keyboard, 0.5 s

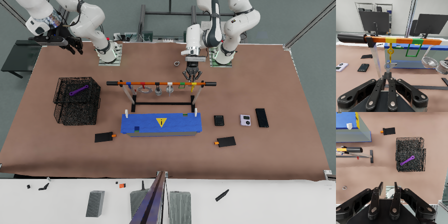R -501 612 551, 0 100 0, -100 0 2, 40. L 165 816 467, 1 54 -84, -100 -1 -2, 11. Camera 1050, 0 95 31, 100 0 0

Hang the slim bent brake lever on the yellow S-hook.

L> x10
